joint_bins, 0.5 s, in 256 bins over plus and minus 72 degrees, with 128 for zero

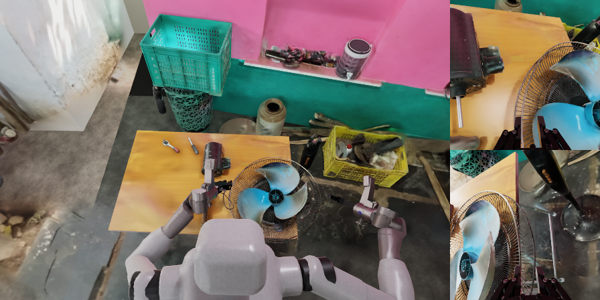R joints -52 58 45 -92 83 48 24, 346 -495 147, 63 39 -67, -13 -80 -59, 20. L joints -22 22 45 -111 -84 43 50, 451 -22 159, 57 -50 -65, -33 -87 37, 22. Camera -83 10 1318, 52 -2 -85, -7 -100 -1

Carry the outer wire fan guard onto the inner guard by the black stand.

done
